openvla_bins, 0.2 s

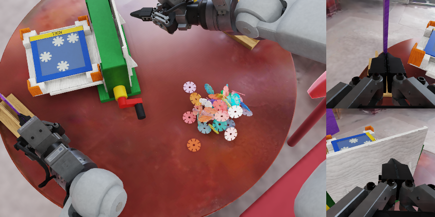R -69 -222 938, -91 -8 41, 26 -88 40, 0. L -317 18 887, -68 -50 54, 69 -68 25, 4. Camera 971, 0 -41 -91

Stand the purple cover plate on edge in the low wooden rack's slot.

128 128 128 128 128 128 0 127 132 136 122 124 126 0
